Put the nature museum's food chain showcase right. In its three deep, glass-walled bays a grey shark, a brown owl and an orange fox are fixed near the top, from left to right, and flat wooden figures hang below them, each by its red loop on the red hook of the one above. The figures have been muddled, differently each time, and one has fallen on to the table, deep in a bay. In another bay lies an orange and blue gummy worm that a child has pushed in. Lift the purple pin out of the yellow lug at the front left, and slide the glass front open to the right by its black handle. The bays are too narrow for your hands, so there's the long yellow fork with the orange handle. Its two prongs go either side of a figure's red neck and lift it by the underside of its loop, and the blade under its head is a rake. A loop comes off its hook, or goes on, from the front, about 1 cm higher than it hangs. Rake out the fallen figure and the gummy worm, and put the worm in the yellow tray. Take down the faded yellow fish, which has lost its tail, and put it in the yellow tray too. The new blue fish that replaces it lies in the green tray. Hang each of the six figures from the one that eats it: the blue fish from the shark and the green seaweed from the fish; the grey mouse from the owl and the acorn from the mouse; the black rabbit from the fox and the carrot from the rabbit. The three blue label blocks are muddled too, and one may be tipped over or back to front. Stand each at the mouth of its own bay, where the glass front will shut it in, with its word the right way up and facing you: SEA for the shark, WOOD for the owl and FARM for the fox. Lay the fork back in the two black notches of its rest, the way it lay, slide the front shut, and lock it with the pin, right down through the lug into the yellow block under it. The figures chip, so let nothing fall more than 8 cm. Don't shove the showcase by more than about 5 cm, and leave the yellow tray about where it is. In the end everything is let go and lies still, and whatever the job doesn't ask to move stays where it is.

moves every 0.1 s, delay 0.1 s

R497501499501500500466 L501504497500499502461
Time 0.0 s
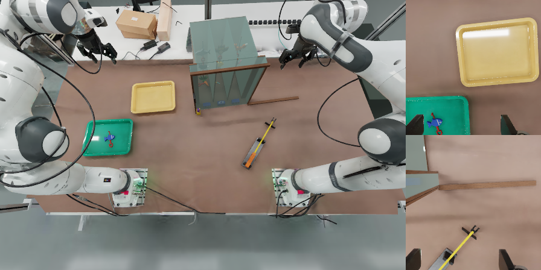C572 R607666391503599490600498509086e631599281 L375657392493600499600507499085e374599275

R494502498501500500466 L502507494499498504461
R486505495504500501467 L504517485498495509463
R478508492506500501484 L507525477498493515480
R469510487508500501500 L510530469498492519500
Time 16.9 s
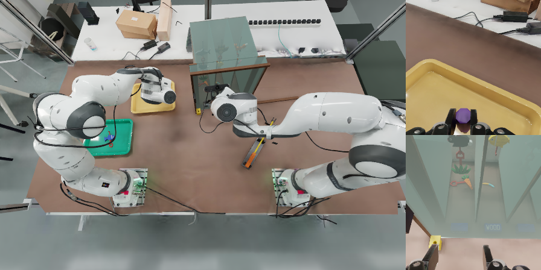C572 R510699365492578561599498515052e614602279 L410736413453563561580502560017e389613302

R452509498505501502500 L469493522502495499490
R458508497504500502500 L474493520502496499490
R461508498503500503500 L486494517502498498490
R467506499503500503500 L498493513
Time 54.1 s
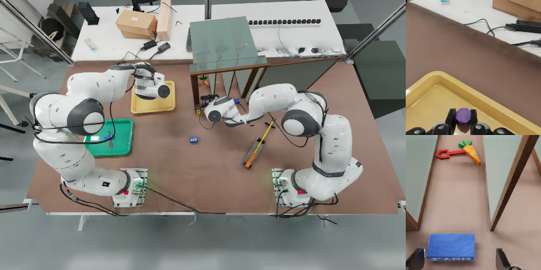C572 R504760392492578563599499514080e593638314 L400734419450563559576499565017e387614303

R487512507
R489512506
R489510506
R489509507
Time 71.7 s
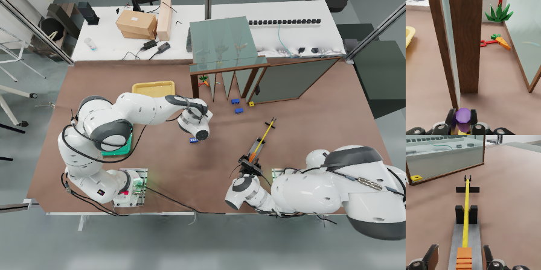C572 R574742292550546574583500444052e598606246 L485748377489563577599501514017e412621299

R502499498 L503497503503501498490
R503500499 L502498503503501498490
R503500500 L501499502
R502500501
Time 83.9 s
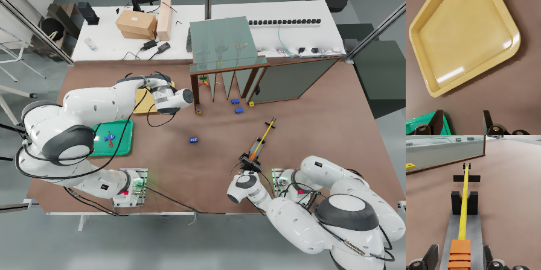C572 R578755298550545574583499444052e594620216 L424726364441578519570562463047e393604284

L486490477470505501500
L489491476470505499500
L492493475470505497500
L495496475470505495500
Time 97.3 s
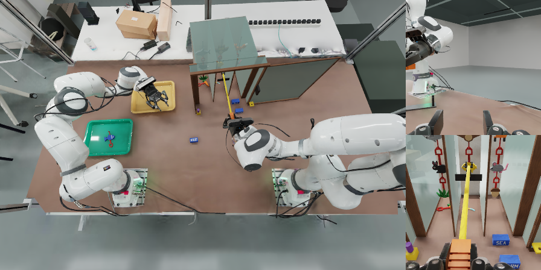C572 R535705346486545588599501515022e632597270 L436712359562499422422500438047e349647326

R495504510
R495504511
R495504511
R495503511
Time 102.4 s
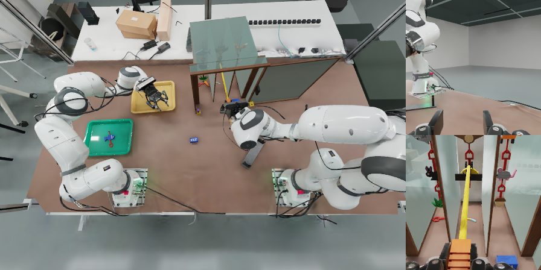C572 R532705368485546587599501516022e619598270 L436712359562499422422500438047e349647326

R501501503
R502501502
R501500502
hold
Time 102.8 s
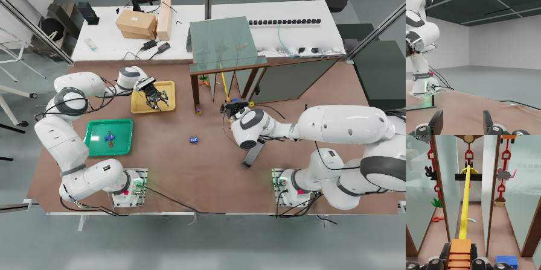C572 R532706369486546587599501516022e619598270 L436712359562499422422500438047e349647326

hold
hold
hold
hold
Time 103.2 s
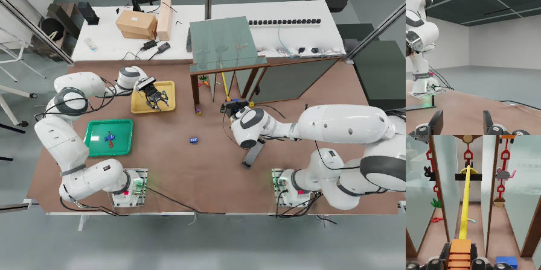C572 R532706369486547587599501516022e619598270 L436712359562499422422500438047e349647326

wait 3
R501498501
R500496500500501501490
R500493500499501502490
R499490500499501503490
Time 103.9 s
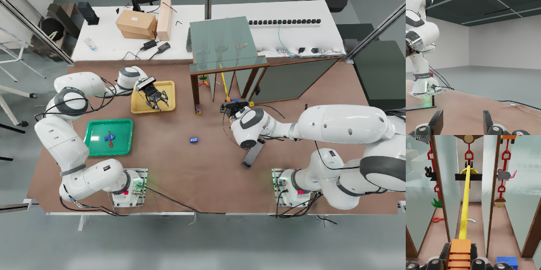C572 R532705369485546587599501516022e619598270 L436712359562499422422500438047e349647326

R500487499499501505490
R500486498498501505490
R501484496497501506490
R502483495497501507490
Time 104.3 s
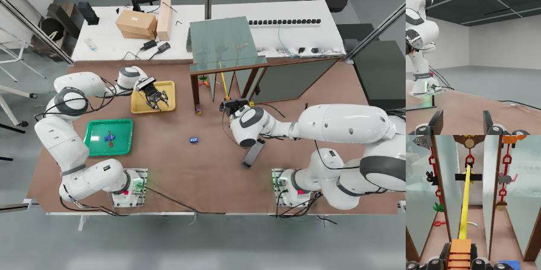C572 R531703370485545588599503516022e619598270 L436712359562499422422500438047e349647326

R503486494497501507490
R504489493497501506490
R505493493497501504490
R505495493497501504490
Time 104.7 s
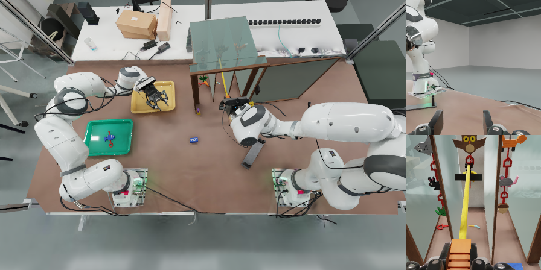C572 R530700371484545588599506515022e621598271 L436712359562499422422500438047e349647326

R505496492497501503490
R505496492497501503490
R505497493497501503490
R506498494498501502490
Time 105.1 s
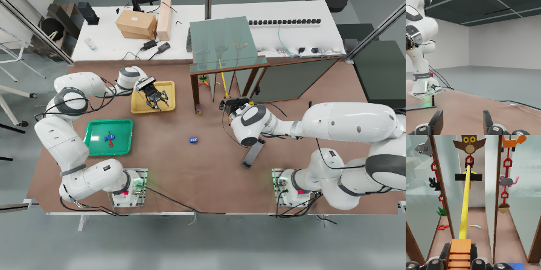C572 R530699370483546587599508515022e623598271 L436712359562499422422500438047e349647326

R505500495
R504501497
R503502499
R502502500
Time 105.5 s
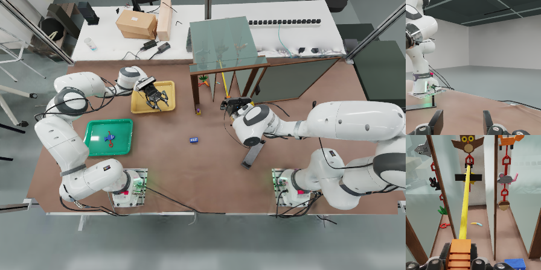C572 R531699369482547586598510515022e626597271 L436712359562499422422500438047e349647326

R501501501
hold
hold
hold
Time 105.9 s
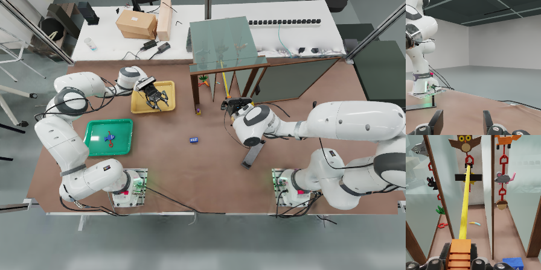C572 R532699369483547587598510514022e626597271 L436712359562499422422500438047e349647326

hold
R498501501
R498501501
hold
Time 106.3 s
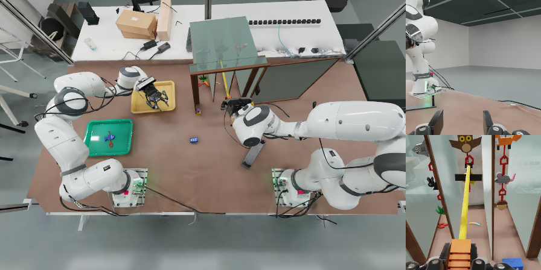C572 R532699369483547587599509514022e626597271 L436712359562499422422500438047e349647326

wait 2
R499501502
R499501502
R500500500500500501490
R500499498499500501490
R500497495498500503490
R501496492497499504490
R502493489497499505490
R504491486496499507490
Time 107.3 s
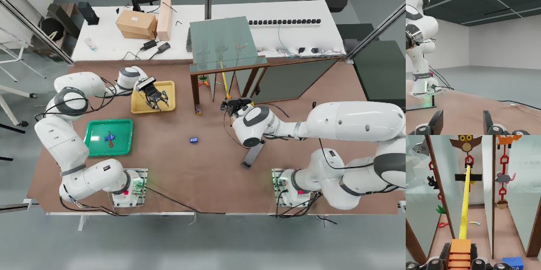C572 R531699368483547587599509514022e627597271 L436712359562499422422500438047e349647326

R505489482495499508490
R507489479494499509490
R511493472497499504490
R514497466499499498490
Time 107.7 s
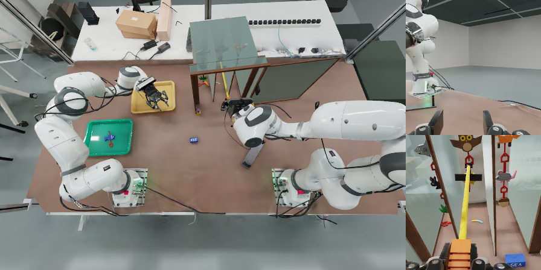C572 R531697365481548585598514514022e630597272 L436712359562499422422500438047e349647326

R516501461502499493490
R516503458503498491490
R515501457503498492490
R515500458502498493490
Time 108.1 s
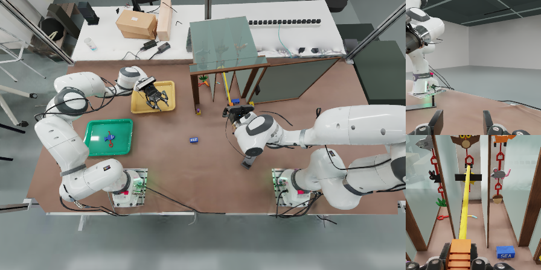C572 R535699355486547587599503514022e635597271 L436712359562499422422500438047e349647326

R514496457501498497490
R513494456
R513493455
R513492455
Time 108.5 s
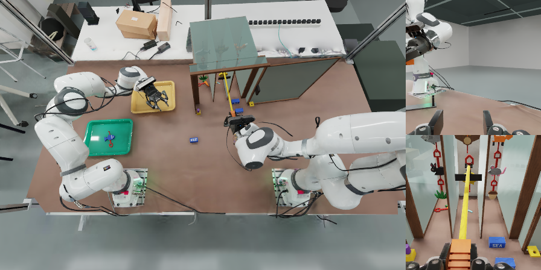C572 R537701343488546588599498515022e637597270 L436712359562499422422500438047e349647326

R512492455e533502498
R512492456e531502497
R512492454
R513492453
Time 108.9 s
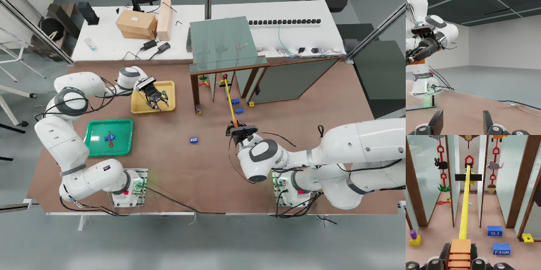C572 R539701330487547587599498515022e642597269 L436712359562499422422500438047e349647326

R511492466500499503490
R510492464500499503490
R510492462500499504490
R509492461500499504490
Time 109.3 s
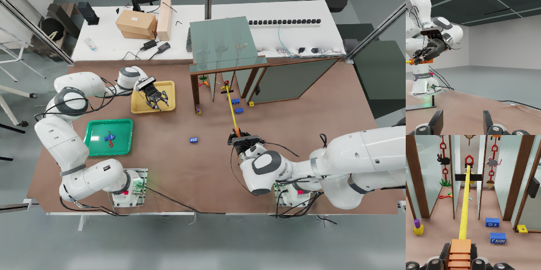C572 R541701318488547587599496516022e643597268 L436712359562499422422500438047e349647326

R495496462500495505490
R483501466500492505490
R478503473499492505490
R470508477499490505490
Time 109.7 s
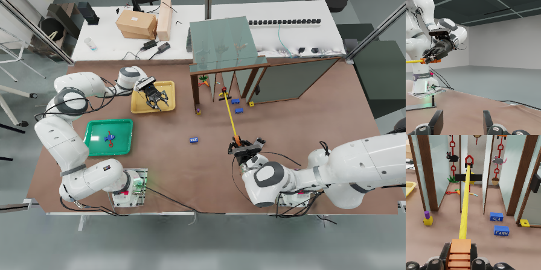C572 R539700309483547587598496521022e643597267 L436712359562499422422500438047e349647326

R461513480499489505490
R453514481500487504490
R457510487502490504490
R454510488502489504490
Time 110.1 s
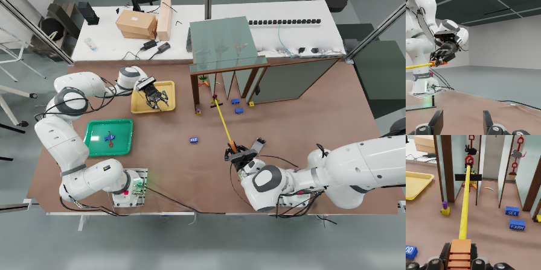C572 R532704302475549583595497530022e639596266 L436712359562499422422500438047e349647326

R450511486502488505490
R446512484501486505490
R456509488501489505490
R455510487501488505490
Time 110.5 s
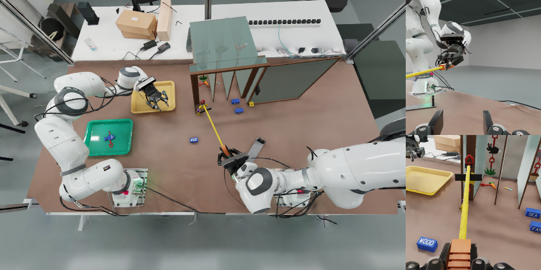C572 R521707297466549580591497540022e631596263 L436712359562499422422500438047e349647326

R453511486501487505490
R450512484500486504490
R458510487500489504490
R461510489500490504490
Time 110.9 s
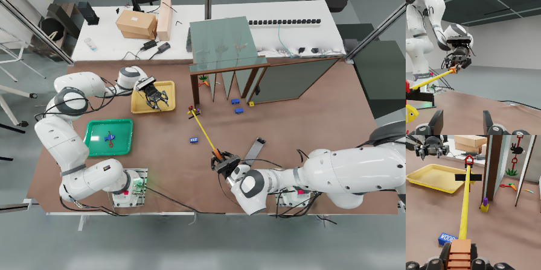C572 R510711293457548576586497550022e623597260 L436712359562499422422500438047e349647326

R464509491500491504490
R467508491500491504490
R471507492499492504490
R474505494499493504490
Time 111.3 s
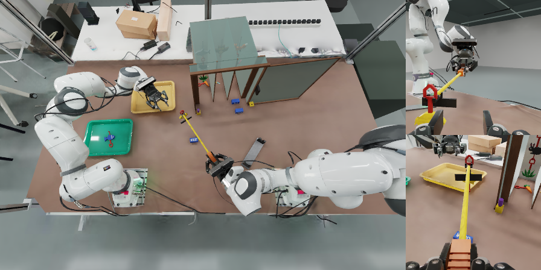C572 R502713289452548573583497556022e616598257 L436712359562499422422500438047e349647326

R478504495499494504490
R480503496499494504490
R481503497499494504490
R482503497499494503490
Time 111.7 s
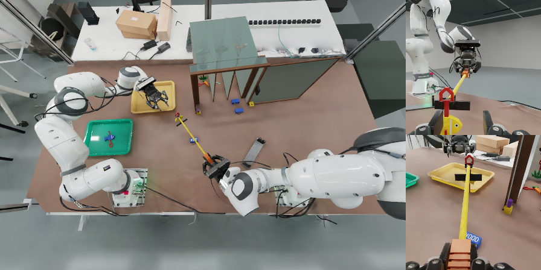C572 R498715288449547572580497560022e613599256 L436712359562499422422500438047e349647326

R482504497498495503490
R484503498498495503490
R487502499499496504490
R489501500499497504490
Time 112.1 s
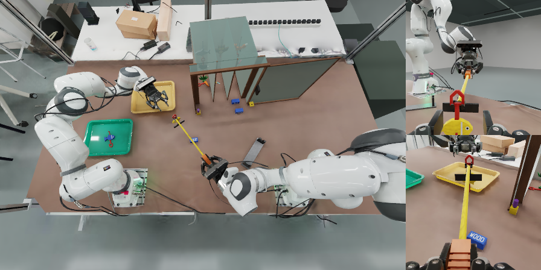C572 R496715286447548570579497562022e611599255 L436712359562499422422500438047e349647326

R491501501499497504490
R491500501499497503490
R491500500499497503490
R493500501499498503490
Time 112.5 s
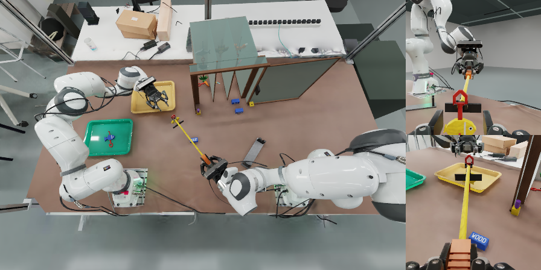C572 R495716286445547569578498563022e611600255 L436712359562499422422500438047e349647326

R495500500
R497500500
hold
hold
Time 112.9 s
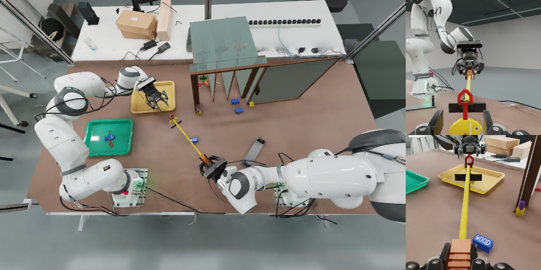C572 R493716287444546569577500563022e610600255 L436712359562499422422500438047e349647326

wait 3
L502499498501499500500
L505498496
L510497489
L514497482
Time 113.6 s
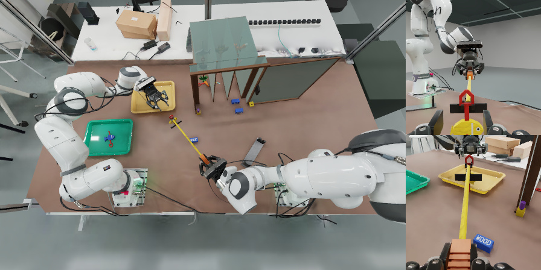C572 R493716287444546568577500563022e610600255 L437711359562499421421501438047e350647326

L519497475
L520497471501497502500
L517496472502497502500
L513497474502497502500
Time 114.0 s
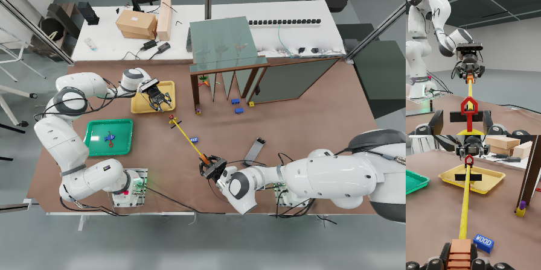C572 R493716287444546568577500563022e610600255 L442711354561497421421500439047e350646326

L509498477503497502500
L506499481503496502500
L504500485503496501500
L503500487503496501500
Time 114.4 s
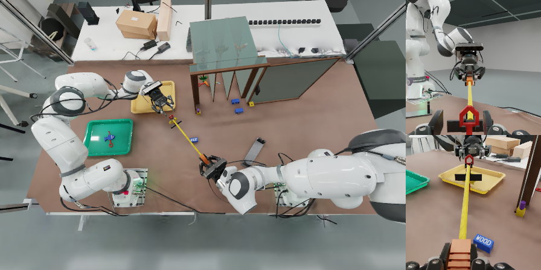C572 R493716287444546568577500563022e610600255 L446710349560498420420499440047e351642324

L503500487503496501500
L504500487503496501500
L504500486503496501500
L502501488503497501500
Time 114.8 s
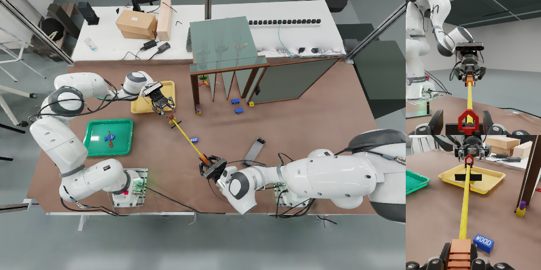C572 R493716287444546568577500563022e610600255 L447710347561498421421499439047e351641324

L499501490502497500500
L498501492502497500500
L498501494503497500500
L498501495503497500500
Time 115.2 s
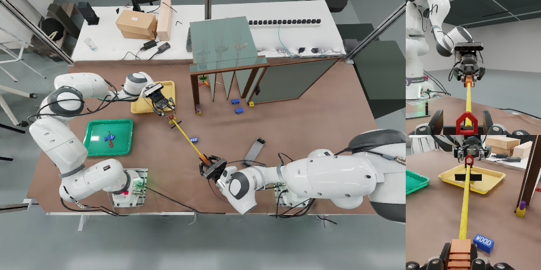C572 R493716287444546568577500563022e610600255 L448710346561498420420499440047e351640323

L498501495503497500500
L498501494502497501500
L499500494
L499500495
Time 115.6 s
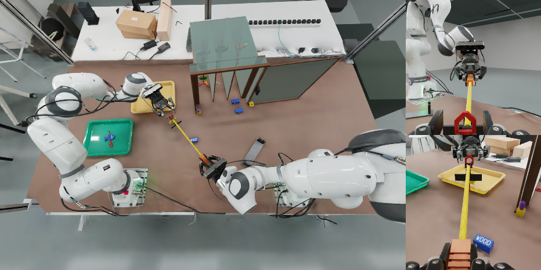C572 R493716287444546569577500563022e610600255 L447710345562499422422500438047e351638322

L500500497
hold
L501501502
L501501502
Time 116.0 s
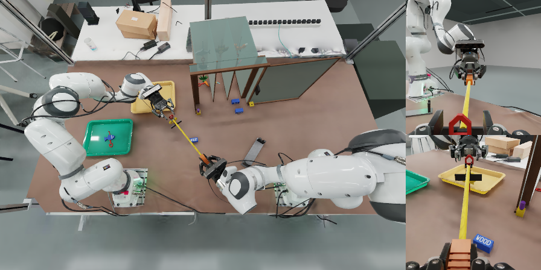C572 R493716287444546569577500563022e610600255 L447710344563501422422500437047e351636321

L501501502
L501501502
L501501502
L501501502
L501501502
L501501502
L501501502
L501501502
L502501502
L502501502
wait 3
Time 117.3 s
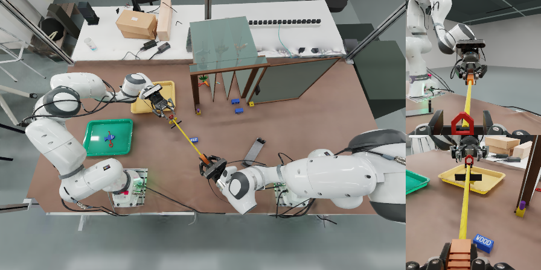C572 R493716287444546569577500563022e610600255 L448710344563500422422500437047e351636321

hold
L498499499
L498499499
L498499499
L498499499500501500460
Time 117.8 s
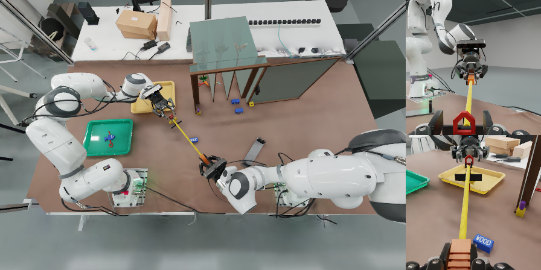C572 R493716287444546569577500563022e610600255 L448710345563500423423500437047e351637321

L498499499500501500460
L498499499500501500460
L499500499500501500471
L499500499500501500475
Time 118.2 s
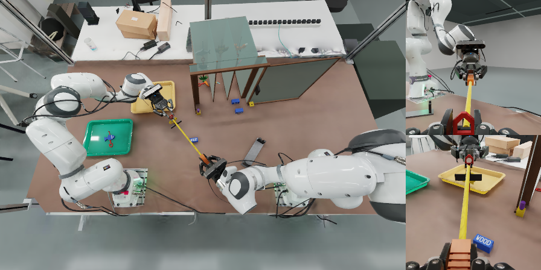C572 R493716287444546569577500563022e610600255 L448710345563499422422500437025e351637321

L499500499500500501475
L499501499500500501475
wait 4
L500498499
L500496499501500501490
L499491500503500501490
L498486501504500501490
L493486508505498501490
L487487514505496501490
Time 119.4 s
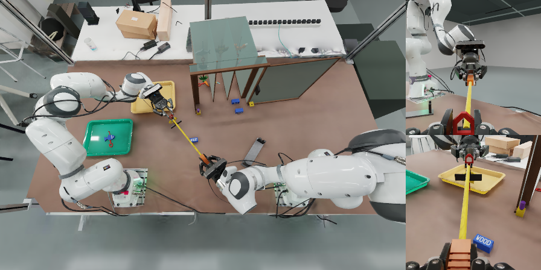C572 R493716287444546569577500563022e610600255 L447709345563500422422501437025e351636321

L482490519505495502490
L480492521505494502490
L479497522507495504490
L479502523509496507490
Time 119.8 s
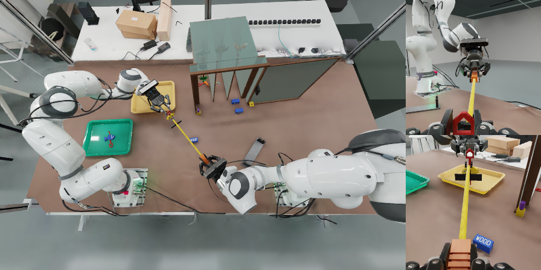C572 R493715287444546569577500563022e610600255 L443707351566505425425502434025e350634319

L478510524514498512490
L478516525518499516490
L479520527521500518490
L479521527522501519490
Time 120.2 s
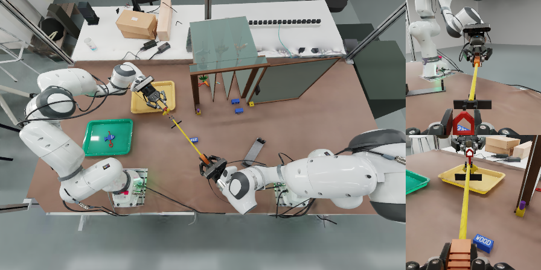C572 R493715287444546568577500563022e610600255 L437710358567519428427504432025e350631317

L480522528522501520490
L480523528522501520490
L480523528522501520490
L479523528522501520490
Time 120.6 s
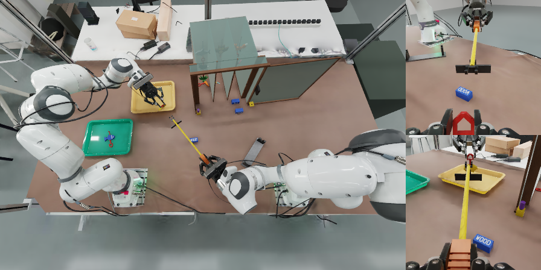C572 R493715287444546568577500563022e610600255 L430718368560548436425504433025e354625314

L478523528522501520490
L477522528522501520490
L477523526522501520490
L476522525521501520490
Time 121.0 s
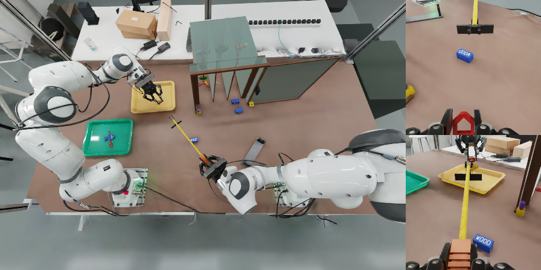C572 R493715287444546568577500563022e610600255 L424724378549571448424505435025e358621311

L475522524521501520490
L475522523521500520490
L475521523521500520490
L474520523521500520490
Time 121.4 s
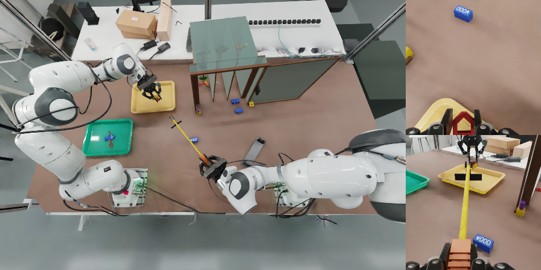C572 R493715287444546568577500563022e610600255 L418731387534587464423504436025e363618308

L474519523521501520490
L474519523521501520490
L475519523521501520490
L476519522520500519490
